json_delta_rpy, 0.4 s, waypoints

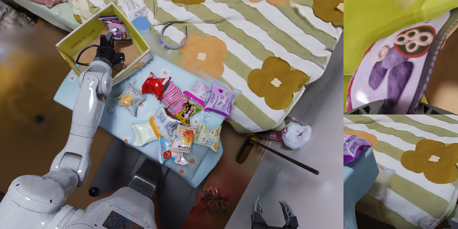R 250 -403 245, 75 32 -58, 39 -92 -1, 79. L 512 427 107, 79 36 -49, -45 -20 -87, 15. Camera 314 22 1039, 4 2 -100, 49 -87 0

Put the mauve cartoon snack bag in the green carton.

{"left": {"position": {"x": -1.2, "y": -0.7, "z": -28.3}, "rotation": {"roll": -0.4, "pitch": 0.5, "yaw": 0.1}, "grip": 0.69}}
